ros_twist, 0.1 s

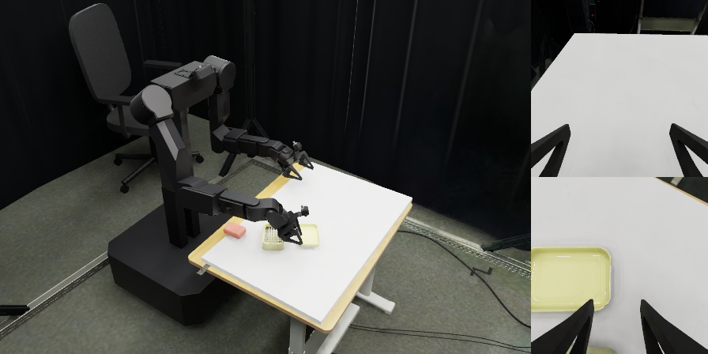R 625 -141 61, 53 34 -78, 55 -84 0, 45. L 439 232 72, 92 0 -38, 1 -100 0, 99. Camera 1246 -1299 1225, -46 69 -56, 83 55 0

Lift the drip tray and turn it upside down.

right_twist: {linear: {x: 0.000, y: -0.004, z: -0.003}, angular: {x: 0.00, y: 0.00, z: 0.00}}
right_gripper: {position: 0.045}
left_twist: {linear: {x: 0.000, y: 0.000, z: 0.000}, angular: {x: 0.00, y: 0.00, z: 0.00}}
left_gripper: {position: 0.099}
